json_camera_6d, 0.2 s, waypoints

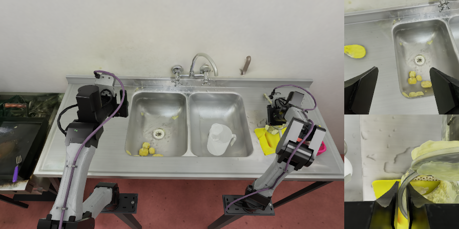R 495 38 1077, -4 1 100, 100 -5 4, 10. L -214 -49 800, 15 -53 83, 99 15 -8, 82. Camera 964, 1 -56 -83
{"right": {"position": [0.495, 0.038, 1.077], "rotation": [-0.051, -0.999, 0.003, 0.998, -0.051, 0.038], "gripper": 0.010}, "left": {"position": [-0.214, -0.049, 0.800], "rotation": [0.081, -0.834, -0.546, 0.985, 0.150, -0.084], "gripper": 0.082}}

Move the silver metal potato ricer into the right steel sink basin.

{"right": {"position": [0.494, 0.015, 1.040], "rotation": [-0.045, -0.999, 0.013, 0.998, -0.044, 0.048], "gripper": 0.000}, "left": {"position": [-0.214, -0.049, 0.800], "rotation": [0.081, -0.834, -0.546, 0.985, 0.150, -0.084], "gripper": 0.083}}
